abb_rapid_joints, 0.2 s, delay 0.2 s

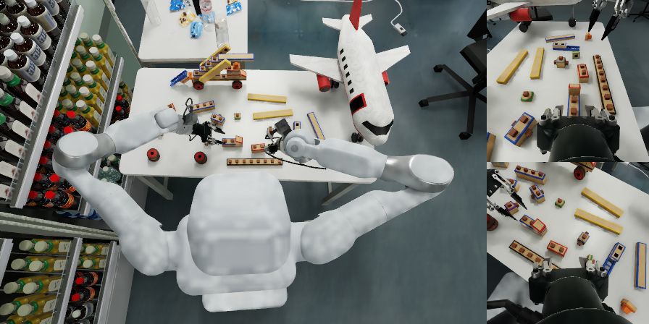R joints 44 24 -83 130 131 -41 47, 407 -161 138, 37 20 -91, 47 -88 0, 61. L joints -41 -50 105 -89 -66 -1 38, 480 41 68, -2 -69 -72, -100 2 0, 49. Camera -27 -25 1216, 32 -1 -95, -6 -100 -1
T_ROB_R: MoveAbsJ [43.7,23.9,-83.4,130.1,130.5,-41.3,47.0], vmax, fine, tool0;
T_ROB_R: g_MoveTo 60.8;
T_ROB_L: MoveAbsJ [-41.3,-49.7,104.8,-89.4,-66.4,-0.8,37.7], vmax, fine, tool0;
T_ROB_L: g_MoveTo 48.6;

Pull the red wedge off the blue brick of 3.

T_ROB_R: g_MoveTo 59.7;
T_ROB_L: MoveAbsJ [-38.2,-51.1,102.8,-86.6,-64.8,-2.9,39.2], vmax, fine, tool0;
T_ROB_L: g_MoveTo 47.2;
